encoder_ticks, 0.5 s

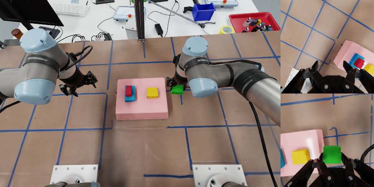R joints 95 -82 110 -119 -90 11, 493 -195 149, 0 0 -100, -10 -100 0, 62. L joints -87 -85 -109 -76 90 -25, 451 264 243, 0 0 -100, 47 -88 0, 87. Camera 173 -25 802, 41 5 -91, -1 -100 -5
3133,1116,3300,699,1020,2174,62,1053,1084,805,1189,3075,1758,87

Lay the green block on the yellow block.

3300,1170,3169,775,1018,2284,23,1053,1084,805,1188,3075,1758,87
